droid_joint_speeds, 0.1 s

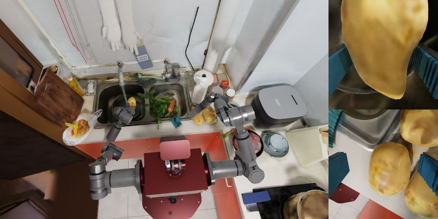R joints 40 108 75 83 41 46 -56, 423 -211 291, 17 12 -98, 56 -83 -1, 74. L joints -119 -87 125 -101 -5 94 -28, 548 275 193, 52 -8 -85, -15 -99 0, 64. Camera -123 44 1408, 47 -3 -88, -8 -100 -1

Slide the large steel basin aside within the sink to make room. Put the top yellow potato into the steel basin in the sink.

[-0.08, -0.09, 0.05, 0.03, -0.01, -0.11, -0.09, 0.00, 0.11, -0.14, -0.05, 0.71, 0.37, -0.58, -0.36, 0.36]
